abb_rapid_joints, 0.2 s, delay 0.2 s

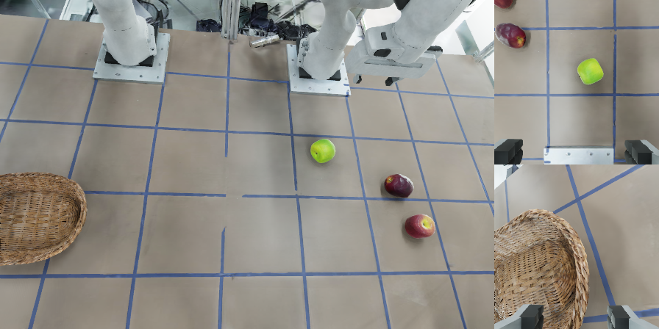R joints -21 44 -18 -92 50 125 -3, 601 -721 129, 29 34 -90, -24 -88 -41, 49. L joints 1 -38 0 -159 1 119 46, 320 380 320, -4 1 -100, -1 -100 -1, 78. Camera 809 -25 847, -40 11 -91, 0 99 12
T_ROB_R: MoveAbsJ [-20.9,43.7,-17.7,-91.6,49.7,125.4,-3.5], vmax, fine, tool0;
T_ROB_R: g_MoveTo 48.5;
T_ROB_L: MoveAbsJ [0.7,-38.4,0.2,-159.4,0.8,118.9,46.0], vmax, fine, tool0;
T_ROB_L: g_MoveTo 77.6;

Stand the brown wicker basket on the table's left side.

T_ROB_R: MoveAbsJ [-22.5,46.6,-16.5,-88.1,50.8,123.9,-4.0], vmax, fine, tool0;
T_ROB_R: g_MoveTo 48.4;
T_ROB_L: g_MoveTo 78.0;
